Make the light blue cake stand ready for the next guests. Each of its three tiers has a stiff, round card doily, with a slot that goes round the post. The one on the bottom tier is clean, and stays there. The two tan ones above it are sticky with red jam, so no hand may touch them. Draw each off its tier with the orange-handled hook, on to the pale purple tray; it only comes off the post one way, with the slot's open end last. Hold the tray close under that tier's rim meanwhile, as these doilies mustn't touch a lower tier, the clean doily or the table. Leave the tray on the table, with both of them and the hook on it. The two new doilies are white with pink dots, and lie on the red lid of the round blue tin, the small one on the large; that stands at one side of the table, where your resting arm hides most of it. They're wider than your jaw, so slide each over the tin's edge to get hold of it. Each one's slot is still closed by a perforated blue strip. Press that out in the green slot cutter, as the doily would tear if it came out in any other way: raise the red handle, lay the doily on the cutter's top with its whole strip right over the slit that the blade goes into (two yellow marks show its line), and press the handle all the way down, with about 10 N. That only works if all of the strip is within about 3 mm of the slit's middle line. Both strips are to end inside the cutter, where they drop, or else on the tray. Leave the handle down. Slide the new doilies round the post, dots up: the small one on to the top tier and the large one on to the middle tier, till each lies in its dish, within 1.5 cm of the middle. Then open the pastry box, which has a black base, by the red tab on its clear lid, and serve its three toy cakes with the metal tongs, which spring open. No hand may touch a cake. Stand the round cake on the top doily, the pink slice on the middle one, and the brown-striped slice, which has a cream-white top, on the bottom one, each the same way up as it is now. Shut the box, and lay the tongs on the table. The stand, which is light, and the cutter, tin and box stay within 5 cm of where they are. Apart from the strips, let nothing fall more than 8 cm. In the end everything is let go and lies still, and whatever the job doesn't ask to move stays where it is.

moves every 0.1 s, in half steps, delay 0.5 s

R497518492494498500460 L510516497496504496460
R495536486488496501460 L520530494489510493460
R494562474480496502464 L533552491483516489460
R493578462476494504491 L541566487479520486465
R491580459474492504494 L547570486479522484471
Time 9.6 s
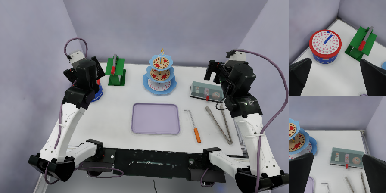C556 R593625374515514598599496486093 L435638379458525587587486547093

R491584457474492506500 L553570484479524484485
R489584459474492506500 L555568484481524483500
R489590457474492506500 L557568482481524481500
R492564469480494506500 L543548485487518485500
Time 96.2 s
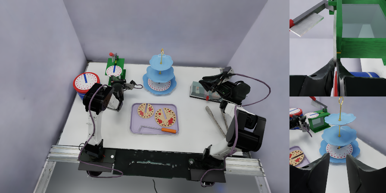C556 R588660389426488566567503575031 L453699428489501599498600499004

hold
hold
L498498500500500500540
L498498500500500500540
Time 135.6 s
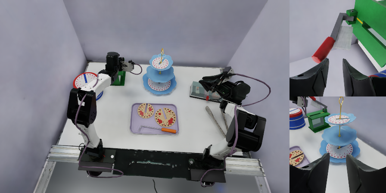C556 R588660389426488566567503575031 L455670437501538592498592462026

L442532446470468452500
L446518452476466452500
L448514452476466452500
L450518456476466452500
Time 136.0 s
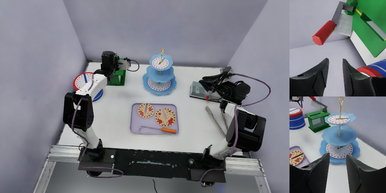C556 R588660389426488566567503575031 L448670432498543590517589458026

L455524457474468452500
L459530463474466450500
L463542467472468450500
L468556474470468450500
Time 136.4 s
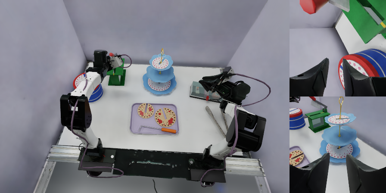C556 R588660389426488566567503575031 L436672426494554584544577454026

L472570478468468450500
L474576480466468450500
L476572480466468448500
L477564482468468448500
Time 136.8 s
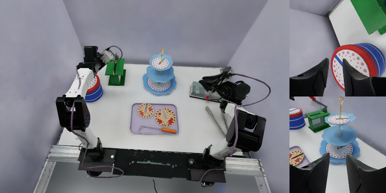C556 R588660389426488566567503575031 L427669423493559580566563459026

L479560482468468448500
L480562479466468448500
L482564479466468448500
L494558476471478460500
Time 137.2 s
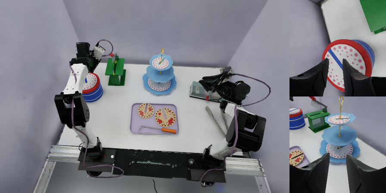C556 R588660389426488566567503575031 L422673423494567574581546465026

L496554476475482468500
L498546480478486476500
L495538488482488479500
L493536492484488481500
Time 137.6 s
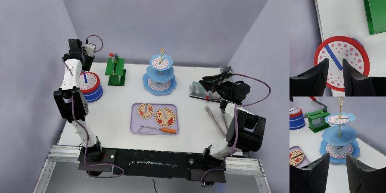C556 R588660389426488566567503575031 L415676424498573568594525476026

L491540489482488481500
L491540489483490483500
L493538490485492485500
L497538488485492487500
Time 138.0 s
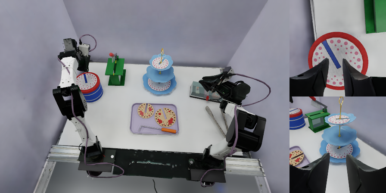C556 R588660389426488566567503575031 L412678424502577564598511484026

L501536486485494487500
L505534488487496489500
L507534487487498491500
L507536487487498491500
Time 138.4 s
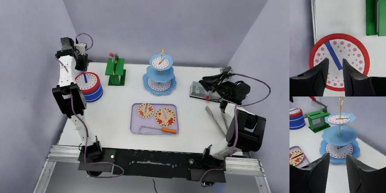C556 R588660389426488566567503575031 L409679425502578563599507488026

L507536487485498493500
L507536485485498493500
L507532487487498493500
L505522490492498495500
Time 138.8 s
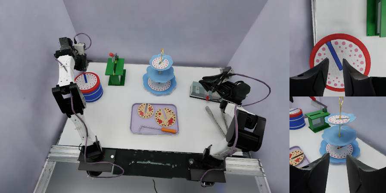C556 R588660389426488566567503575031 L408679425503578563599505489026

L504510494
L502506496
L500504496
L500504498
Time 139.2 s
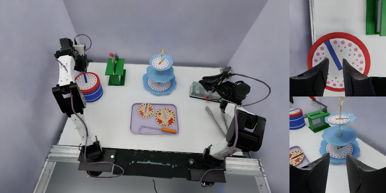C556 R588660389426488566567503575031 L408682424504580560599503490026

L500504498
L500504498
L500504498
L500504498
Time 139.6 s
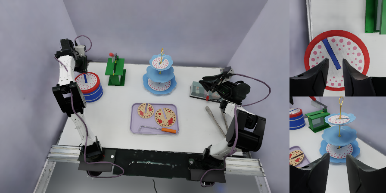C556 R588660389426488566567503575031 L409683423505581558600501491026

hold
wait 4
L499502508502500502524
L499506518502500502524
L501518536502498502517
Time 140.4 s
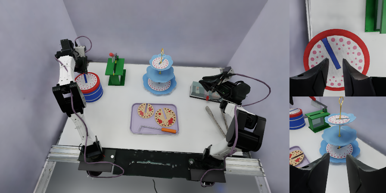C556 R588660389426488566567503575031 L409684423505581558600500491026

L500530554
L499534570
L500526582510498505500
L504512572513500507500
L505502560515500507500
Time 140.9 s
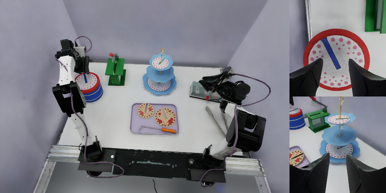C556 R588660389426488566567503575031 L409685423505582557600500491050

L501496544513500507500
L501500534510500505500
L502506528508500505500
L502510522506500506500
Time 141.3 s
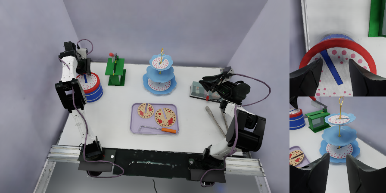C556 R588660389426488566567503575031 L408694429507584554600498492050

L503510514504500504500
L504510506
L506508496
L503502492
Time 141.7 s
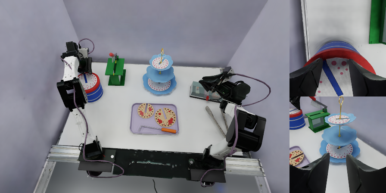C556 R588660389426488566567503575031 L408695433506582557600499491050

L503502482
L502502470
L503504460
L504504450
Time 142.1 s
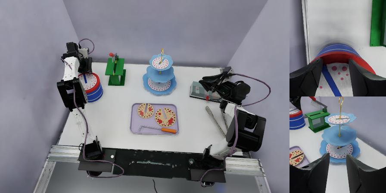C556 R588660389426488566567503575031 L408696434506581559600499491050

L504506448494502502500
L500506448494502502500
L498506448492502503500
L498506452492502503500
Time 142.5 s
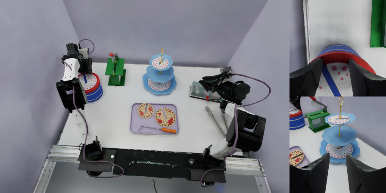C556 R588660389426488566567503575031 L408696433505579561600500491050

L499506456492502503500
L499506464492502503500
L499508466490500503500
L499508466490500503500
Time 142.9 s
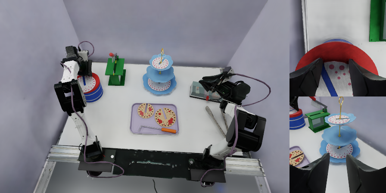C556 R588660389426488566567503575031 L409696428505579562600500491050

L499508460490500503500
L499508456490500503500
L497508460490500503500
L498508468490500503500
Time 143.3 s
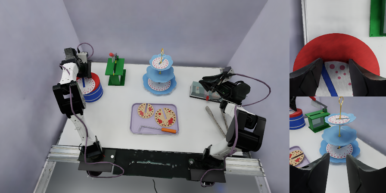C556 R588660389426488566567503575031 L409696425506579562600500491050

L498508474490500503500
L498508476490500503500
L498508476490500503500
L498508476490500503500
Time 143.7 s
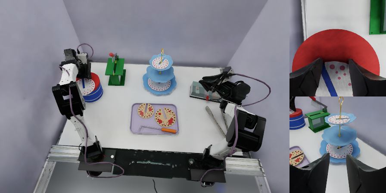C556 R588660389426488566567503575031 L409696422506579561600500491050

L498508476490500503500
L498508478492500503500
L499508482492500503500
L499506488
L498506494
L500506498
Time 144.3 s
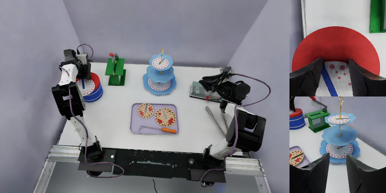C556 R588660389426488566567503575031 L409696421505579561600500491050

L500504500
L498504500
L500504500
hold
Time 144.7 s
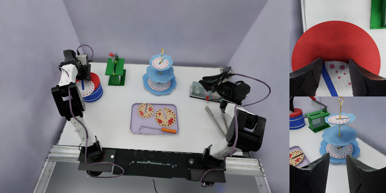C556 R588660389426488566567503575031 L409696419505580560600501490050

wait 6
L498502502
L498502502
L498502504
L501500516
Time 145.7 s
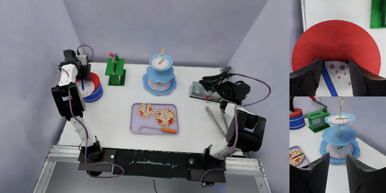C556 R588660389426488566567503575031 L409696419505581559600501491050

L502500526
L502484532
L499472536
L501448540508500501500
L501428542512500501500
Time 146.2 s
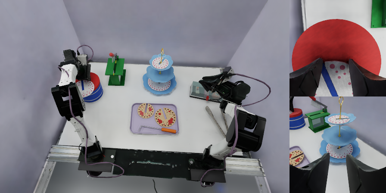C556 R588660389426488566567503575031 L409696419505581558600501491050

L497410536517500517500
L490398529520500531500
L492392525524502544500
L492382525528502552500
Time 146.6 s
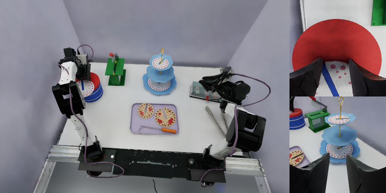C556 R588660389426488566567503575031 L408696419504585552600500492050

L490364523536504555500
L487346519545504559500
L486350503547504559500
L486364495547502559500
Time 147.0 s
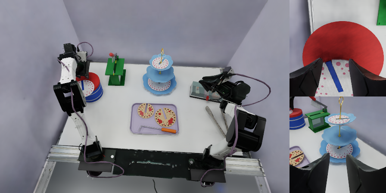C556 R588660389426488566567503575031 L406693419495588548599510492050

L489382489545502557500
L491390485545502557500
L497396482545502557500
L502396480547500557500
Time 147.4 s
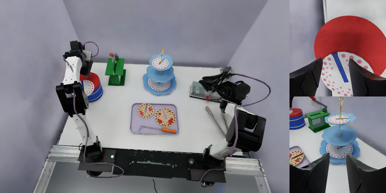C556 R588660389426488566567503575031 L406685417478585549594532487050

L513398481549500556500
L521402480551500556500
L526408478550498554500
L530412474550498552500
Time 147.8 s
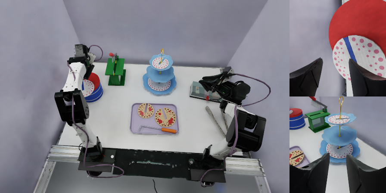C556 R588660389426488566567503575031 L405679407457574552579558483050

L532412471550498550500
L534414467550498548500
L535414463552496546500
L537414459552496544500
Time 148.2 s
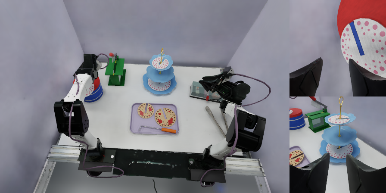C556 R588660389426488566567503575031 L409676399441557557559579481050

L536418453553496542500
L536420447553496538500
L534436449552498528500
L532450451554500520500
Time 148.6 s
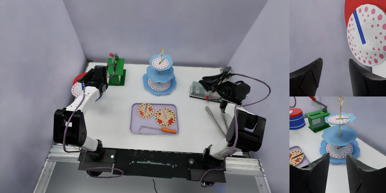C556 R588660389426488566567503575031 L414675392432540561537591481050

L525480462551502508500
L520508472546504498500
L515508483540506493500
L510518493537506485500
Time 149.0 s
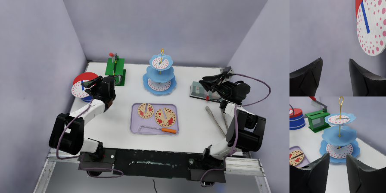C556 R588660389426488566567503575031 L422674384426515566506599485050

L506518504540508479500
L507522508538508479500
L505534508531508482500
L503524510531508480500
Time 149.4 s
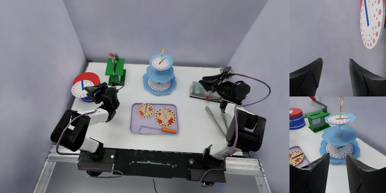C556 R588660389426488566567503575031 L424679380426505567495599488050

L503516512531508480500
L503514512529510480500
L505504512529510482500
L501496514529508482500
